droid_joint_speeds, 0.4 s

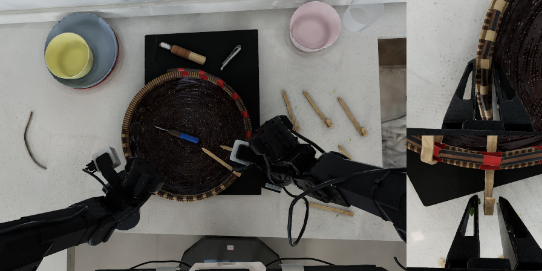R joints 39 106 -55 10 -5 -32, 270 -102 60, 10 24 -97, 93 -37 0, 19. L joints -40 102 -34 -7 38 -60, 268 215 47, 42 22 -88, 45 -89 -1, 14. Camera 297 -26 706, 6 9 -99, -6 -99 -10

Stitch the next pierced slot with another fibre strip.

[0.05, -0.05, -0.15, 0.21, -0.04, 0.05, 0.78, 0.00, 0.00, 0.00, 0.00, 0.00, 0.00, 1.00]
